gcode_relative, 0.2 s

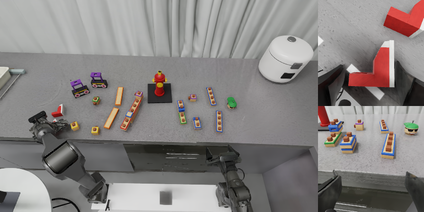R 175 -266 31, 94 14 -32, 15 -99 -2, 100. L 259 553 13, 39 31 -87, 62 -79 0, 80. Camera -145 11 870, 55 1 -83, 3 -100 0

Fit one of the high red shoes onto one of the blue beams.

T1 G91 G1 X0.0 Y0.0 Z0.0 A0.0 B0.0 C0.0 S99.8
T2 G91 G1 X0.0 Y0.0 Z0.0 A0.0 B0.0 C0.0 S80.2
